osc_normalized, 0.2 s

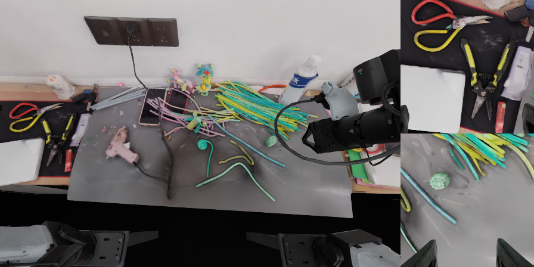R 251 -272 166, 32 5 -95, 19 -98 1, 49. L 295 565 197, 43 13 -89, 31 -95 2, 94. Camera 59 4 557, 46 1 -89, 2 -100 -1

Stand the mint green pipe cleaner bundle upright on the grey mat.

[-0.001, -0.001, -0.003, 0.000, 0.009, 0.006, -0.01, 0.000, 0.000, 0.000, 0.000, 0.000, 0.000, -0.93]
